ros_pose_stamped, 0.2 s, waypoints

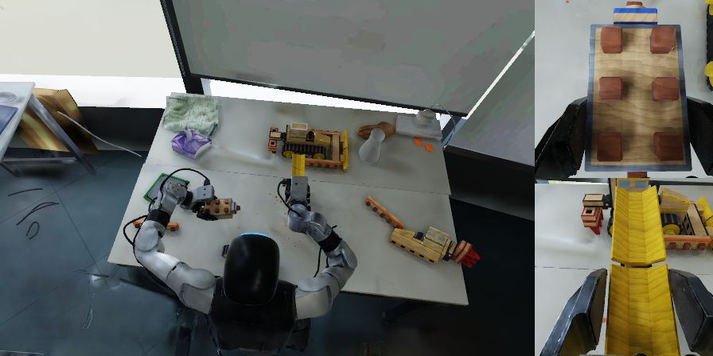R 388 -105 164, 92 -1 -39, 0 -100 1, 43. L 311 168 89, 5 -70 -71, -100 -9 2, 63. Camera -153 -39 1107, 51 3 -86, 7 -100 0
right_pose: {position: {x: 0.3882, y: -0.1054, z: 0.1636}, orientation: {x: 0.833, y: 0.001, z: 0.553, w: 0.005}}
right_gripper: {position: 0.0435}
left_pose: {position: {x: 0.3107, y: 0.1682, z: 0.0891}, orientation: {x: 0.685, y: -0.621, z: 0.273, w: 0.264}}
left_gripper: {position: 0.0633}

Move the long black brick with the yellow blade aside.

right_pose: {position: {x: 0.3448, y: -0.1994, z: 0.1638}, orientation: {x: 0.848, y: 0.003, z: 0.530, w: 0.004}}
right_gripper: {position: 0.0000}
left_pose: {position: {x: 0.3113, y: 0.1688, z: 0.0885}, orientation: {x: 0.688, y: -0.620, z: 0.270, w: 0.262}}
left_gripper: {position: 0.0227}
